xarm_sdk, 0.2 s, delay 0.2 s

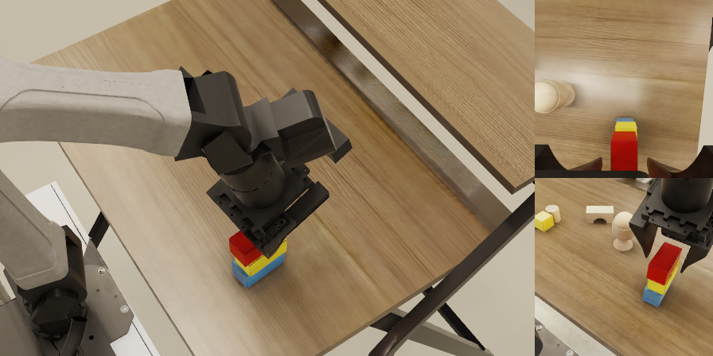R 237 -79 87, 33 4 -94, 11 -99 -1, 55. Camera -8 -486 900, 31 47 -82, 84 -55 0
arm.set_servo_cartesian([236.8, -79.0, 86.8, -179.6, -19.4, 5.9])
arm.set_gripper_position(628)

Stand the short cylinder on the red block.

arm.set_servo_cartesian([238.3, -63.2, 145.1, -179.6, -19.2, 5.7])
arm.set_gripper_position(619)
